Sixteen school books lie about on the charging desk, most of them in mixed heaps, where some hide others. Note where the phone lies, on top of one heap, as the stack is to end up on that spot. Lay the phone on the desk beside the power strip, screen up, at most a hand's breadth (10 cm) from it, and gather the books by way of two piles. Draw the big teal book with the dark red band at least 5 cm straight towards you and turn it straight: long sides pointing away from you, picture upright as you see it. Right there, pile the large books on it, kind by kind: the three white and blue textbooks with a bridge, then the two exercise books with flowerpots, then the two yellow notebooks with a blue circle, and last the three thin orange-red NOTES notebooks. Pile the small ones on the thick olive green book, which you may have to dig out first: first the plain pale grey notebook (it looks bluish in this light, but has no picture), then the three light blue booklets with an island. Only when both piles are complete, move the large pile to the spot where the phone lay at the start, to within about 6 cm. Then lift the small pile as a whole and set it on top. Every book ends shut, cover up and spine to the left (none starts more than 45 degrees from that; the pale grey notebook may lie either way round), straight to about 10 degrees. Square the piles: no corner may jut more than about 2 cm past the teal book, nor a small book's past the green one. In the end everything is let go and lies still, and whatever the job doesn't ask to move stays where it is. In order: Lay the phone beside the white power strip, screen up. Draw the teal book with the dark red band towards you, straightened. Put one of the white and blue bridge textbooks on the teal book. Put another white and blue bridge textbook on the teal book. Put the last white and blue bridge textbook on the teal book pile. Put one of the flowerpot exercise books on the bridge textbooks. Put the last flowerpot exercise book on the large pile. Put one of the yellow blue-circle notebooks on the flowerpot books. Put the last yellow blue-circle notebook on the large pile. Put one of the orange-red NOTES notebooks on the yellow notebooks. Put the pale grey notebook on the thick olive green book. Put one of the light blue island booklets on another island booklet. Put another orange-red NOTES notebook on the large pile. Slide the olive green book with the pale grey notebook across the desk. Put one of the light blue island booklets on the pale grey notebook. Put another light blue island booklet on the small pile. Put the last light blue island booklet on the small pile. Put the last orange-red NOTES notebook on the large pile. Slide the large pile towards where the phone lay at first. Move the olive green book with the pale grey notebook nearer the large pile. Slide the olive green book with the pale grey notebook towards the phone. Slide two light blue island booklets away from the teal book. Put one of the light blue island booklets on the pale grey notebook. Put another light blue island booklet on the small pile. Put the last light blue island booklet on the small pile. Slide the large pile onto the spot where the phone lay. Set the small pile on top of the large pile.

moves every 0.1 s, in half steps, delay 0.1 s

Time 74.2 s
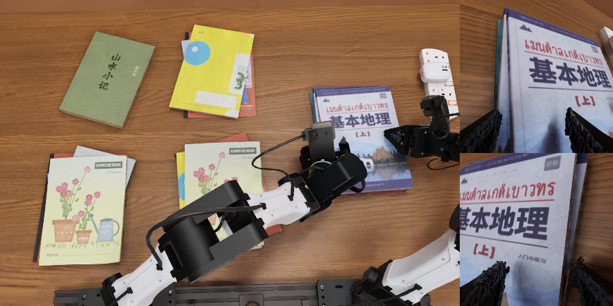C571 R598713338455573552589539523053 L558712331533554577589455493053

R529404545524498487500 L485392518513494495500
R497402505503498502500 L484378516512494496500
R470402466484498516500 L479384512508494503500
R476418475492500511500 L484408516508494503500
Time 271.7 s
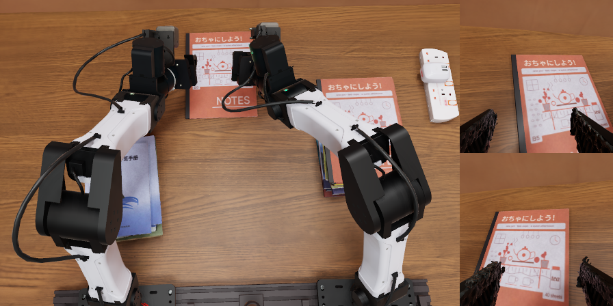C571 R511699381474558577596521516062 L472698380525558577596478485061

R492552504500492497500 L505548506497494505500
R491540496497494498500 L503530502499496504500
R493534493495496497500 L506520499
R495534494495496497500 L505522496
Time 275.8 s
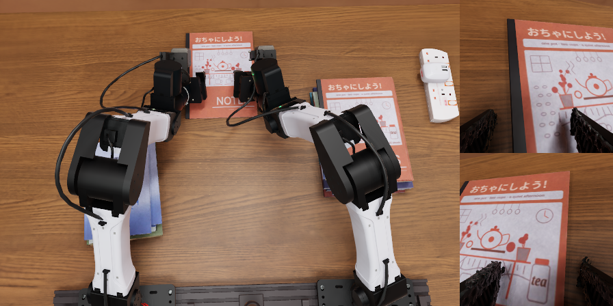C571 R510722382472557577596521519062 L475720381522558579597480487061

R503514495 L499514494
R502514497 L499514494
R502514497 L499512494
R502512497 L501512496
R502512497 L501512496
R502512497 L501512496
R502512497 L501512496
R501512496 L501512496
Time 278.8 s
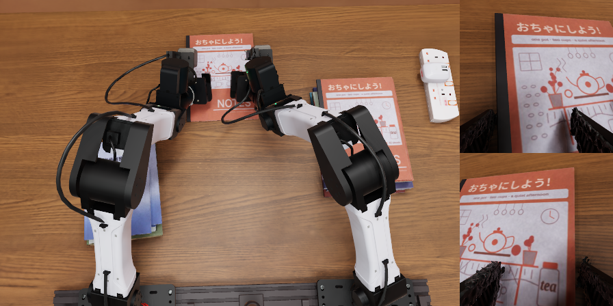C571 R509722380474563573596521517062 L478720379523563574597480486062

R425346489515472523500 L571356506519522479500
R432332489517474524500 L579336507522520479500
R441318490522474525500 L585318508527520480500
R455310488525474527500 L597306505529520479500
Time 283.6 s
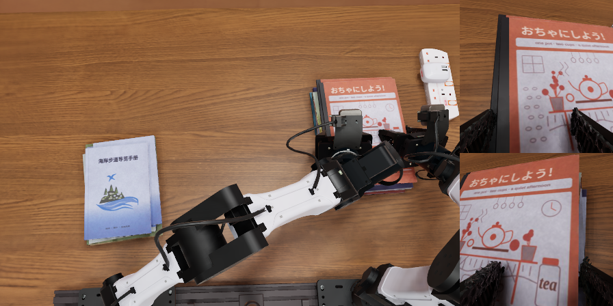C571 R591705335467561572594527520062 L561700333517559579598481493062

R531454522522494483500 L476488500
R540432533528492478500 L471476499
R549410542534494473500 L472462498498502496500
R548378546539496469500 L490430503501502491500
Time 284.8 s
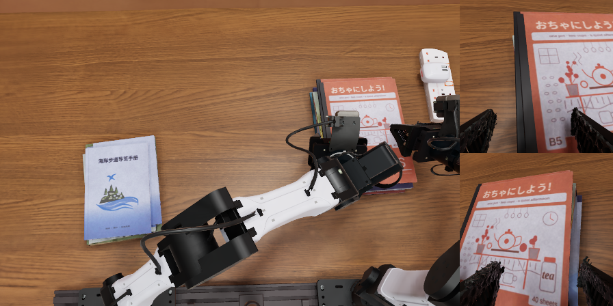C571 R594695333465565568593531519062 L556698330512565575599490492062

R511422520527494482500 L509392519512498476500
R508432516525494486500 L507400517511498478500
R503452510517496490500 L501424516509498484500
R499474504510496497500 L497460510506498492500
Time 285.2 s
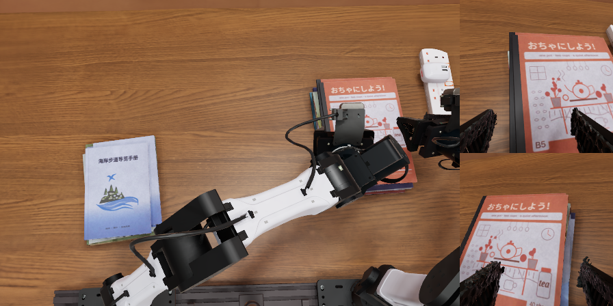C571 R595687336468560573595522523062 L558685332518560578598481492062

R498488503 L498492503
R499496502 L500506500
L500506500
L500506500
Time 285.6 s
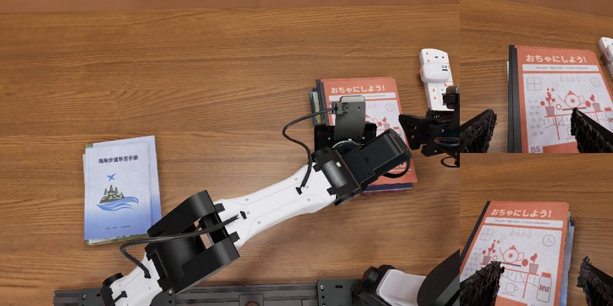C571 R595686336467559574594522525062 L558684332518559578598480492062

L500506500
L498508499
L498506499
L498508499
L498508499
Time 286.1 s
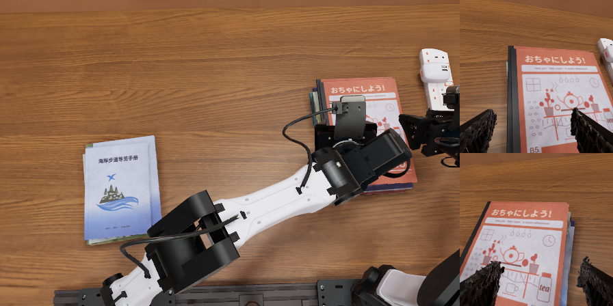C571 R595686336467559574594522525062 L558683332519559578598479492062

L498508499
R503502500500500500528 L473508493499500502528
R507502500500500500528 L448510490499500502528
R510504500499502502513 L411506484498498503513
R512506501 L391490482
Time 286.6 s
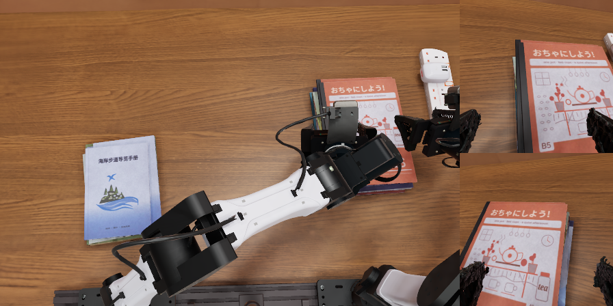C571 R596685336468558575595521524089 L548687330516560578598482493089

R512512501482512515500 L382484480488486499500
R512514501470520525500 L382492476479476502500
R514520500460530533500 L386500474470466498500
R517522500456536535500 L385506472469460492500
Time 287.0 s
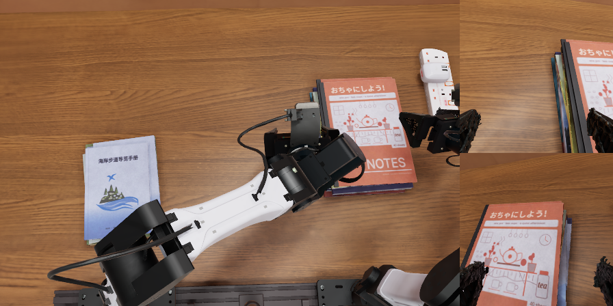C571 R598684336467562571594532516089 L530685327505567574599489504089

R518526498453540535500 L385506475467454484500
R518526498450542536500 L385504472467452481500
R518526498450544533500 L384506470466448479500
R518526498449546530500 L385508468467448477500
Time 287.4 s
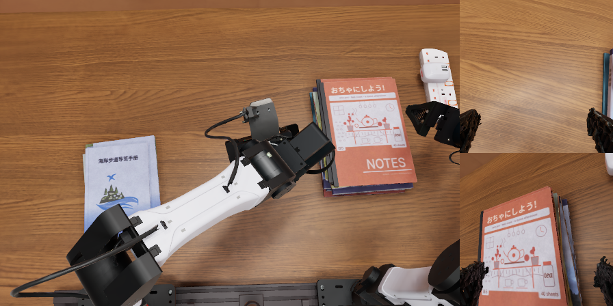C571 R600685336467571562586549489089 L509686324489579560595492529089

R517528497449546530500 L387510466467446474500
R514528498448546529500 L386512464465446473500
R512530496447546526500 L388514460465444470500
R511530498448546525500 L390514459466444469500
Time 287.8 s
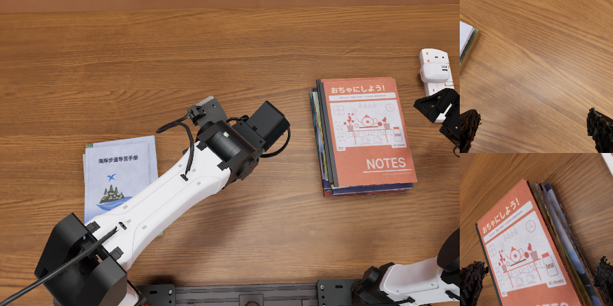C571 R603686335468580550572555459089 L487686321481589541582491557089

R512530496448546522500 L394514457467446467500
R512532496449544520500 L396514456468446465500
R511532495450544516500 L401514457471448465500
R509532494448544515500 L405514458472448463500
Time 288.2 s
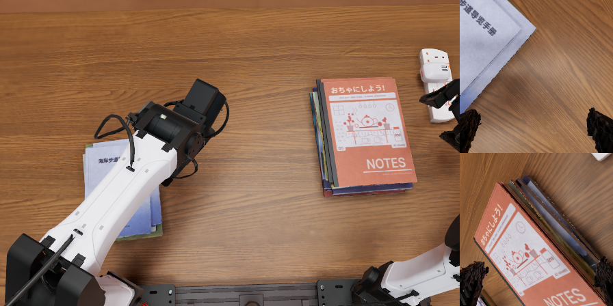C571 R605687335467587537552549430089 L463687317485597521556491582089

R509532494449544513500 L411512457473448462500
R511532495450542511500 L412512458474450460500
R509534491450542509500 L418510460478452458500
R507534493449540506500 L422510462483454458500
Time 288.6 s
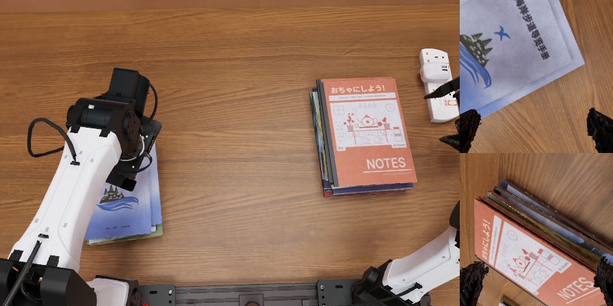C571 R607689335467591523532534412089 L443688312497600507525494597089

R506534492451540504500 L425508464487454456500
R506536492452540503500 L425506467490454456500
R504536491453538501500 L422508472491458457500
R503536490454534499500 L416508480494462459500
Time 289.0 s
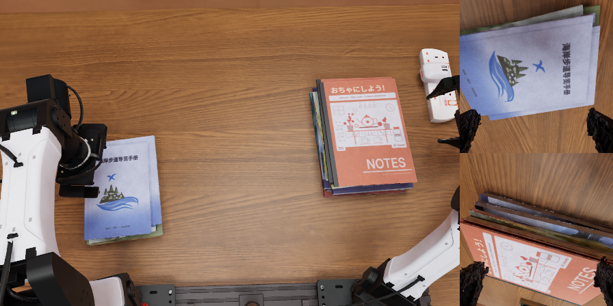C571 R607690336466593512516519403089 L428689306511599502497498600089

R501538491465522497500 L404520486501480471500
R500540490478514497500 L396532488505494482500
R498536489482506497500 L431556493504506488500
R495536487484502498500 L463574503506508492500
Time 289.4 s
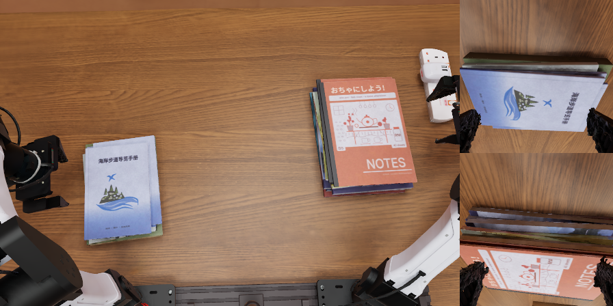C571 R608692336467594507506510401089 L408696303520598504485499599089

R493562485483500507500 L498554503503508492500
R492588484481498516500 L513534492496504488500
R487618481479498527500 L513516495498502489500
R484630481480496532500 L511512498500500490500
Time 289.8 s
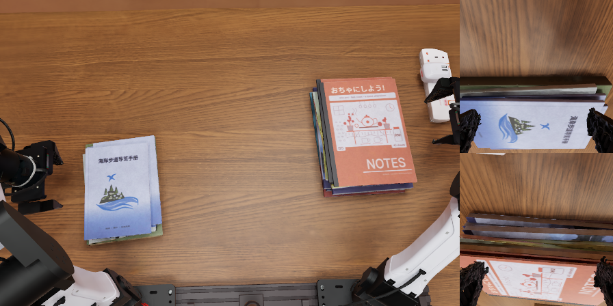C571 R608700337463593504505507400089 L408700303520598504489499599089

R481620479484496533500 L511512498500498490500
R475606480485496531500 L513512499500498490500
R469582481489496526500 L511510498499498492500
R468568483489496522500 L508506499
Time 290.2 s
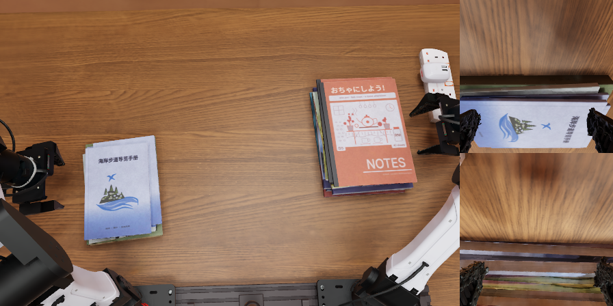C571 R606716336449586500505504400089 L409701303523597504489499599089

R469552481491496516500 L504502501
R471544479490498510500
R473540479489498509500
R479538478488498506500
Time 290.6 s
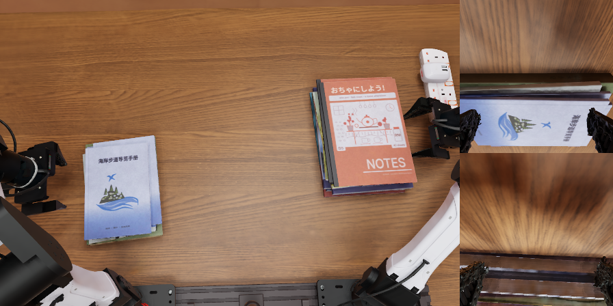C571 R605719336447585501505505400089 L409701303524597504488499599089

R482538480488498506500
R482540477488498506500
R482538477487498508500
R480534476487498508500
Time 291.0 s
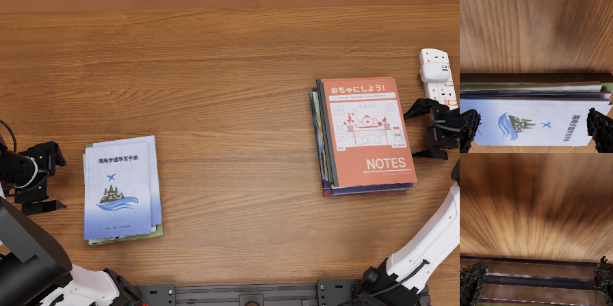C571 R605720337447585502505505400089 L409701303524597504488499599089

R482530477488498506500
R483528478488498506500
R482528477487496505500
R483528478489496505500
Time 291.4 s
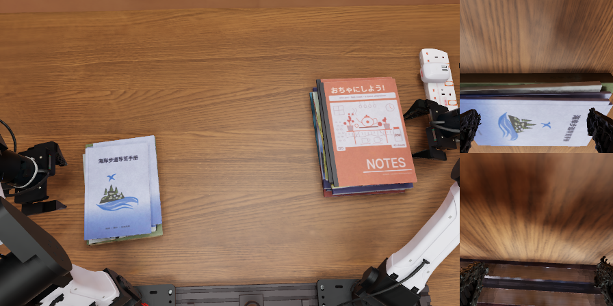C571 R604721336446584501505505400089 L409701303524597504488499599089

R487526481490498503500
R492516487493498503500
R494512488494498501500
R494512491494498501500
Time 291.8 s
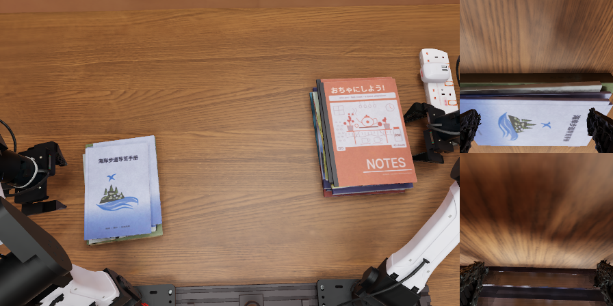C571 R603722335444583499505502400089 L409701303524597504488499599089

R494512491494498501500
R496512492494498501500
R496512492
R497512493
R497512493
R496512495
R496512495
R496512495
R496512495
R496512495
R496512495
R485510494
R474508492493496503500
R460502494495498507500
R454498502499498509500
R440500502498498516500
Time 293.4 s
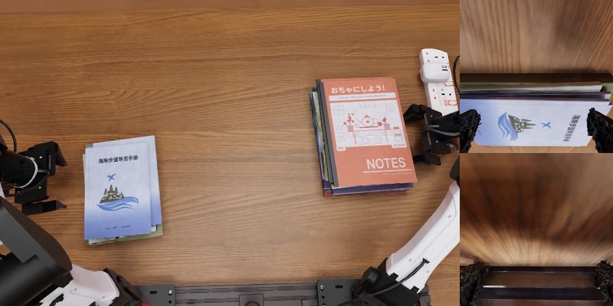C571 R601723334443582499503501400089 L409701303524597504488499599089

R427504502498498523500
R418498508500498524500
R410492510502500526500
R405490506503502524500
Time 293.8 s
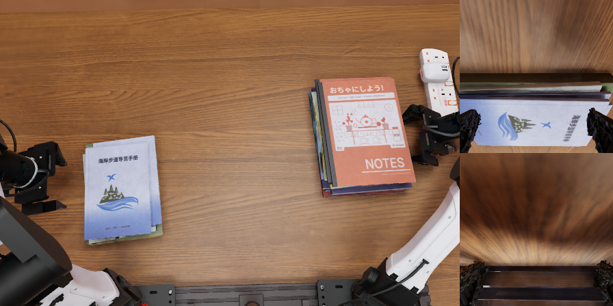C571 R598722334441581500501501400089 L409701303524597504488499599089

R405486506503506520500
R409484504503510520500
R413484502502512518500
R500500500500500500500
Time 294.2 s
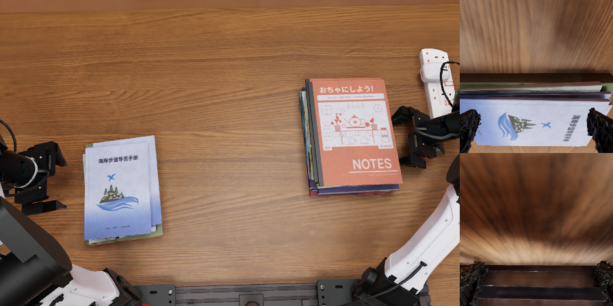C571 R593722333440580502498502400089 L409701303524597504488499599089

R500500500500500500500
R499504504
hold
hold
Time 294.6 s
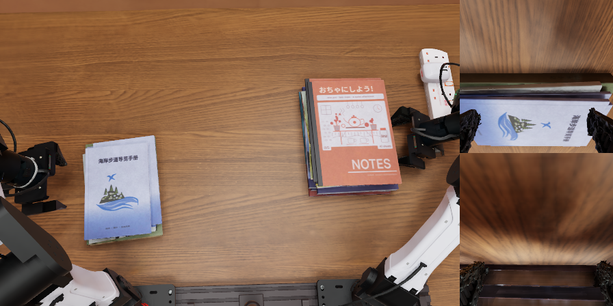C571 R593722333440580502498501400089 L409701303524597504488499599089

R509496501
R519490501
R530472502
R540452502
R551430507505500496500
R560412515512502494500
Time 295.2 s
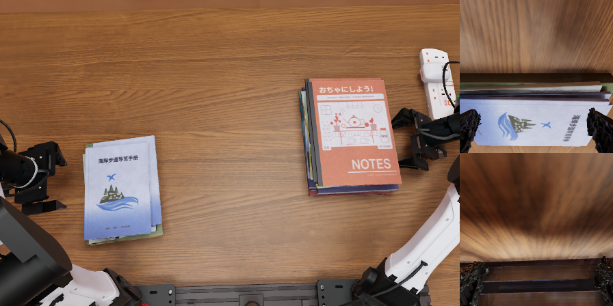C571 R595719331438578498500497400089 L409701303524597504488499599089

R547406516515496489500
R534406514516492487500
R522408513527478480500
R521406515535466471500
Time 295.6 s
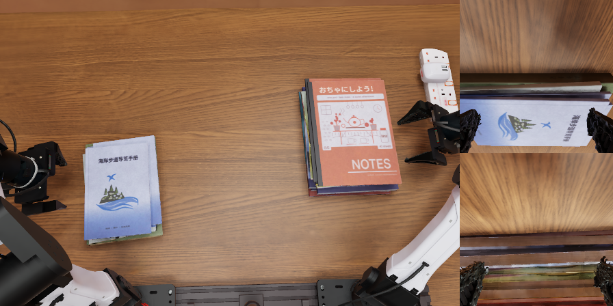C571 R599711331439579497503498400089 L409701303524597504488499599089

R521394515545452463500
R518382515550442457500
R512378514554434455500
R507378510553432452500
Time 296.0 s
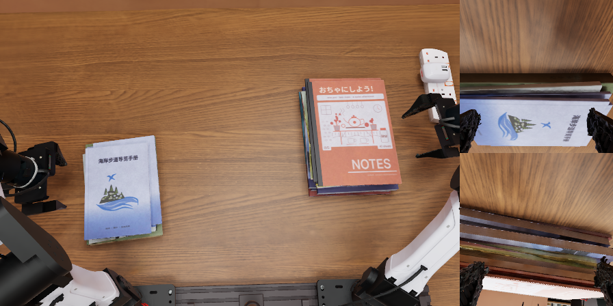C571 R600701331452588497530513406089 L409701303524597504488499599089

R497384508553432452500
R484392501551430453500
R467410494548432453500
R457422494545432453500
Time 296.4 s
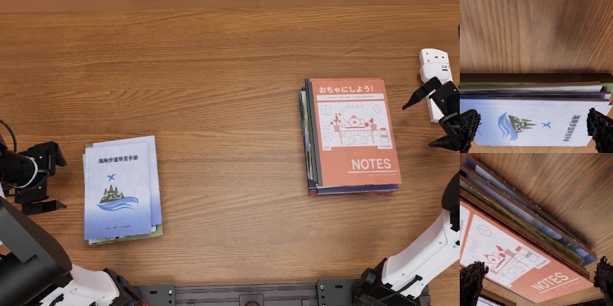C571 R597690332472596506565523428089 L409701303524597504488499599089

R447434492543434452500
R443444491543434452500
R445452488540440454500
R450456487537446458500
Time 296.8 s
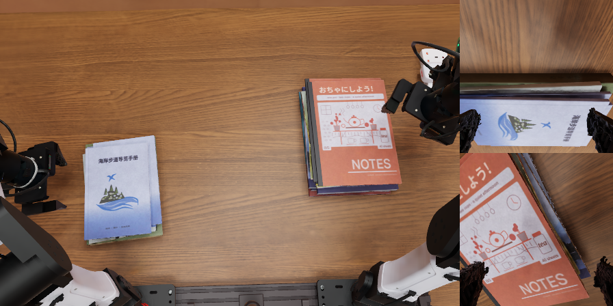C571 R585686332490597521592517466089 L409701303524597504488499599089

R463458491532456461500
R470460491530464465500
R479460495527472472500
R486460495523480477500
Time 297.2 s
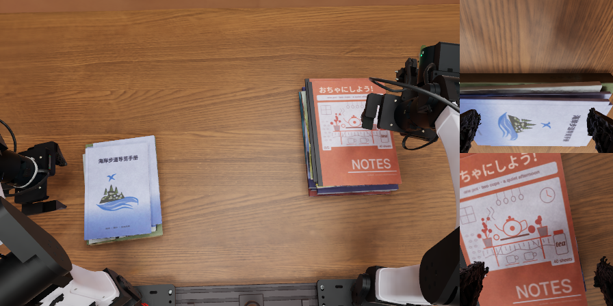C571 R578686331499595530599505487089 L409701303524597504488499599089

R497460498518490485500
R503460500514496490500
R506460502513500495500
R504460501515500496500
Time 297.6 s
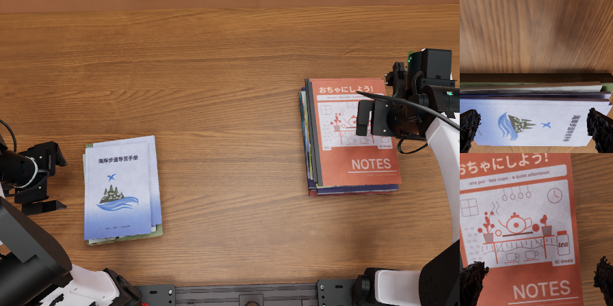C571 R578687331502595531600501491089 L409701303524597504488499599089

R503460502514500498500
R503458502514500498500
R503464502513502499500
R502474504508502499500
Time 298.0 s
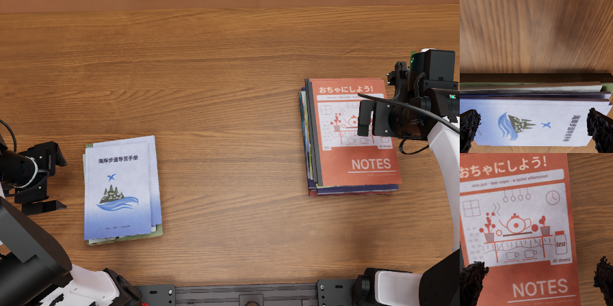C571 R578683331502594535600501492089 L409701303524597504488499599089

R502486504
R502492504
R501492506
R501492506
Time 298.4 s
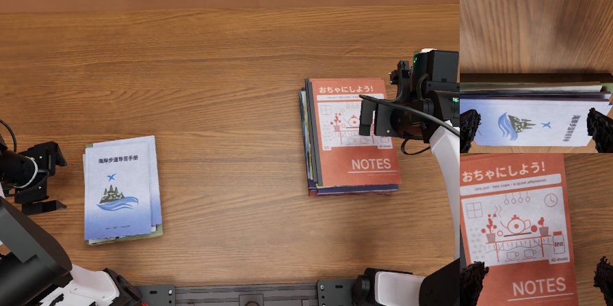C571 R578682331503593537600500491089 L409701303524597504488499599089

R499494504
hold
hold
hold
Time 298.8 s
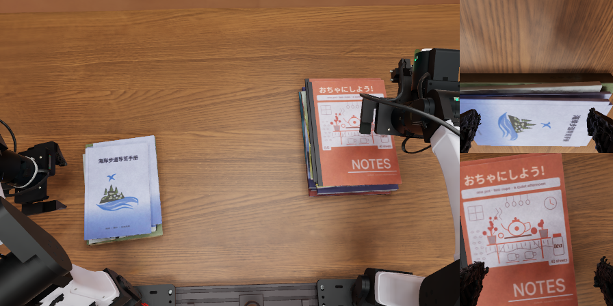C571 R578681331503593537600500491089 L409701303524597504488499599089

R513506499498504503500 L500496500
R527510500497506505500 L500494500
R530514499492516511500 L499492502
R527518500486526517500 L497490500
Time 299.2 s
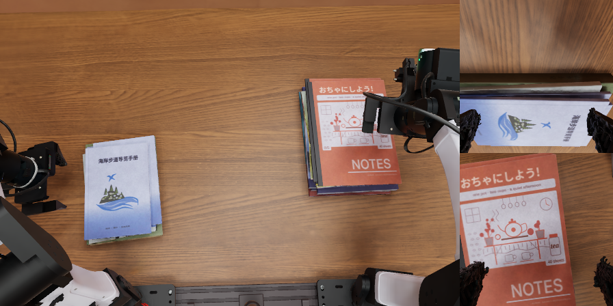C571 R582681331504593536599501485089 L409701303524597504488499599089

R522524501481536523500 L497488500
R522526501479546529500 L499486502
R524524500480552532500 L496486502
R524524500480556532500 L496484502
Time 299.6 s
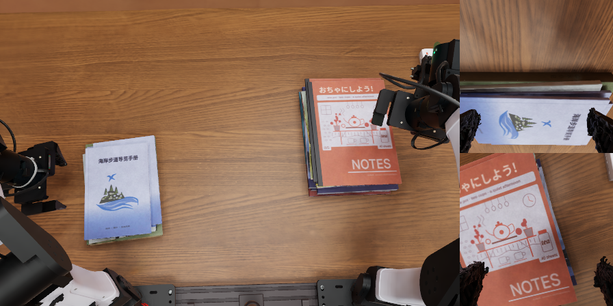C571 R586683331500597526592510463089 L409700303525597503488500599089

R523524502480558532500 L498484503
R522524501478560531500 L499484502
R522524501478560531500 L497484500
R522526501478560531500 L499484502
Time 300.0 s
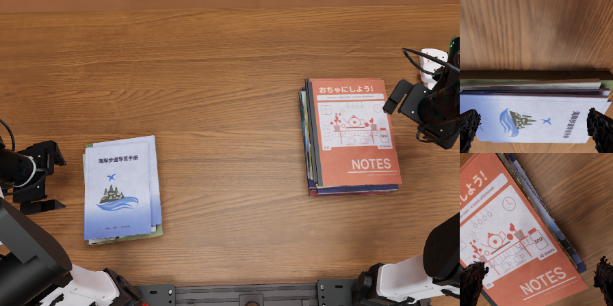C571 R590684331495598517578515439089 L409700302525597503488500599089

R522526501476560530500 L498488503
R522528501476560530500 L496492502
R522528501476562530500 L496494502
R520528499475562529500 L496496502
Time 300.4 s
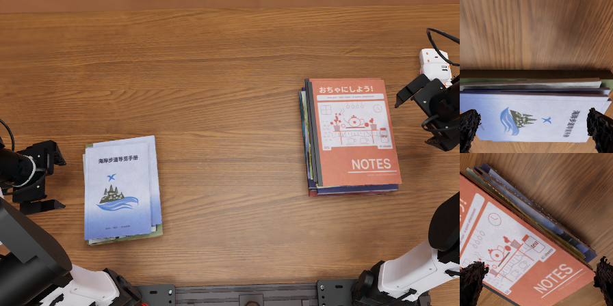C571 R594686331487599509554515417089 L409699302525597503488500599089

R517530500473562528500 L499500502
R517530500474562526500 L499500502
R516532499475558524500 L500502500
R516532499475556524500 L500504500
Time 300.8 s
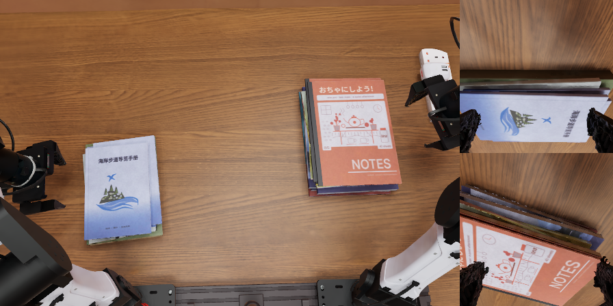C571 R598689331477597502522507403089 L409699303525597503488500599089

R512544501481544521500 L501510498
R509560501486532517500 L502514497
R501578498488520521500 L505514493
R496594492489512526500 L506510492
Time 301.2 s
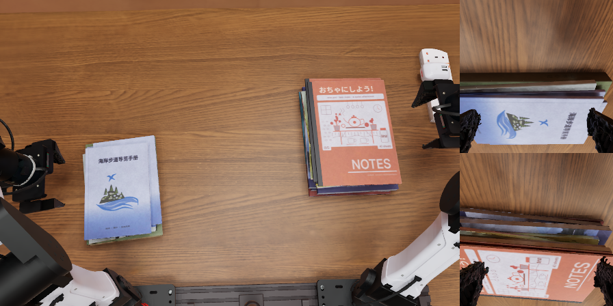C571 R600693333473596502508504400089 L409700303524597504488498599089

R489616485487506535500 L505508493
R487624484488502538500 L505508493
R480616483491500537500 L505508493
R473604483495498535500 L505508493
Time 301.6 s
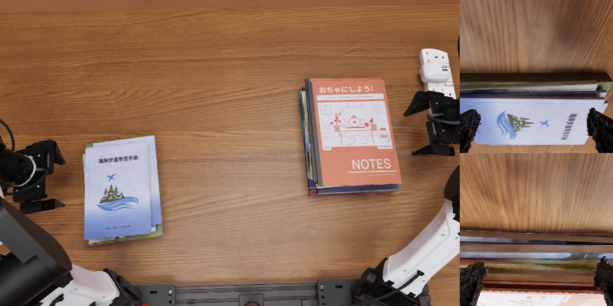C571 R600711333459591499504501400089 L409701303524597504488499599089

R470580484495498531500 L505506493
R467566484496498527500 L502502497
R470552484497500522500
R471544482496500517500
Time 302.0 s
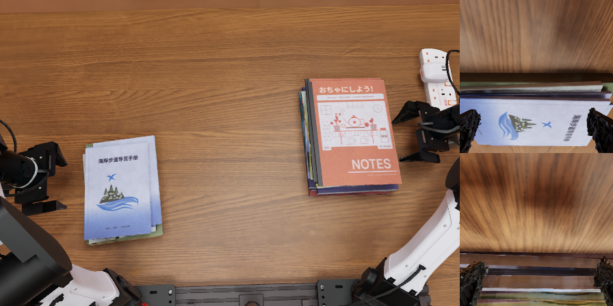C571 R597718333452588499505502400089 L409701302524597504488499599089

R475538483495500514500
R480536483495500511500
R482538480494500513500
R482538480492500511500
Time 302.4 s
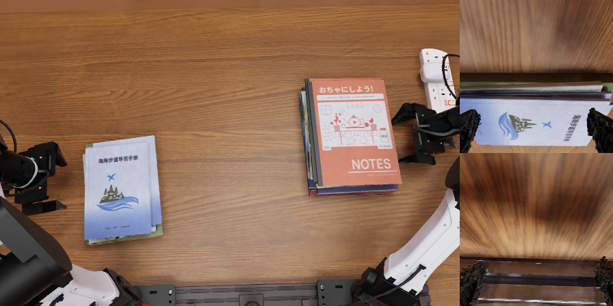C571 R597720333451587500504502400089 L409701302524597504488499599089

R482536480492500511500
R484530481493500510500
R485528480493500510500
R485528480493500510500
